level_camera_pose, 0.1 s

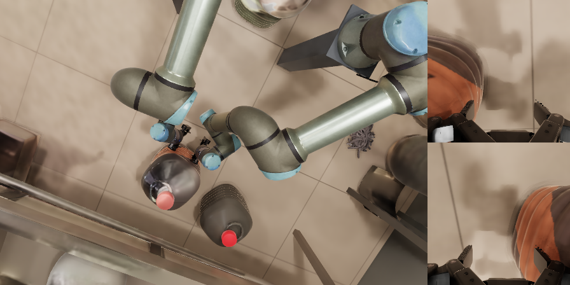R -26 1384 -349, -23 97 -5, -51 -17 -84, 87. L -92 1375 -297, 29 91 -29, 58 8 81, 87. Camera 1531, 4 97 -22, 100 -5 0
R494846163477597495449483416087 L477844176529591471558508581087

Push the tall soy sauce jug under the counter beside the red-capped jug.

R492844161477597495449483416088 L475842173527591469558510581087
